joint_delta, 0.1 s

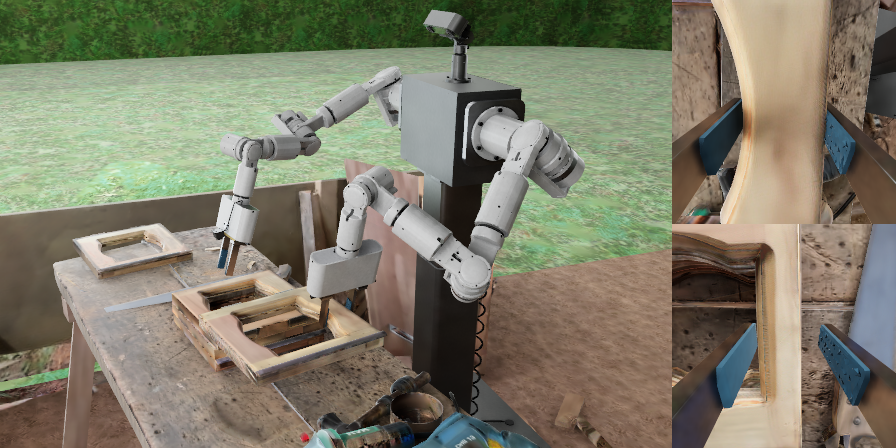R joints -26 97 53 -41 27 82 19, 603 -122 129, 29 8 -95, 19 -98 -3, 48. L joints -128 -69 129 -106 -53 105 26, 448 310 163, 5 -27 -96, -98 -20 1, 55. Camera 944 1679 913, -32 -88 -34, -94 34 0

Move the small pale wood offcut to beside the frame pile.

R476419492396536557510491 L483443543517531502456459
